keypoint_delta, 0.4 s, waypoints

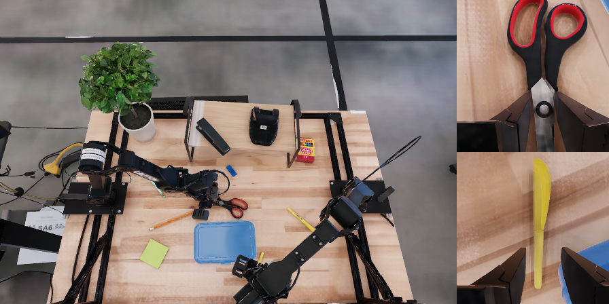R 108 1002 28, -5 99 11, -92 -9 37, 26. L -31 1039 275, 62 77 -13, -20 0 -98, 18. Camera 1051, 1 91 42, 100 -1 0

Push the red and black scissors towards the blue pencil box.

R500500500 L500501499496499482503500519
